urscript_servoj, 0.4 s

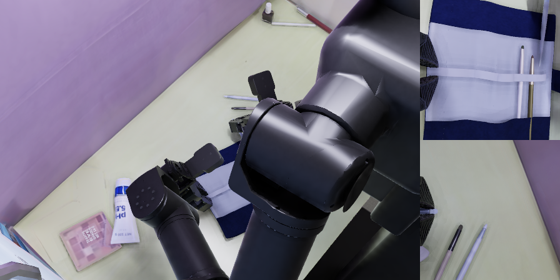R joints 7 -17 56 -89 -54 -12 -60, 291 -65 28, 61 -13 -78, -39 -90 -16, 7. L joints 5 34 -28 -92 -39 -5 -68, 226 146 17, -16 -40 -90, -93 36 0, 11. Camera -71 500 1220, 29 -36 -89, -78 -62 0
servoj([0.1151, -0.2894, 0.9745, -1.5567, -0.9471, -0.2046, -1.0427]) # right
rq_move(236) # right
servoj([0.0914, 0.5907, -0.4847, -1.6101, -0.6842, -0.0821, -1.1819]) # left
rq_move(225) # left

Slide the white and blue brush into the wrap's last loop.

servoj([0.1027, -0.2998, 1.0364, -1.5452, -0.9638, -0.2556, -1.0666]) # right
rq_move(255) # right
servoj([0.0923, 0.5901, -0.4857, -1.6060, -0.6866, -0.0795, -1.1808]) # left
rq_move(255) # left
